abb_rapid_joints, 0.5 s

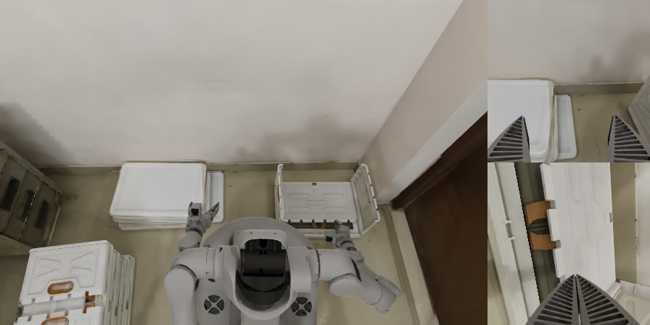R joints -75 -50 -25 -78 -31 -10 -11, 387 -462 120, 74 -8 -66, 66 -8 75, 0. L joints 106 -1 -10 -167 -5 59 -7, 354 252 449, 79 -4 -61, -2 -100 3, 119. Camera -176 36 1725, 51 2 -86, 2 -100 -2
T_ROB_R: MoveAbsJ [-74.6,-50.0,-25.3,-77.5,-30.8,-9.5,-11.1], vmax, fine, tool0;
T_ROB_R: g_MoveTo 0.0;
T_ROB_L: MoveAbsJ [106.1,-1.3,-10.0,-166.8,-5.1,58.6,-7.3], vmax, fine, tool0;
T_ROB_L: g_MoveTo 118.9;

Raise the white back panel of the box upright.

T_ROB_R: MoveAbsJ [-68.3,-45.9,-28.9,-67.6,-32.4,-5.7,-12.8], vmax, fine, tool0;
T_ROB_R: g_MoveTo 48.2;
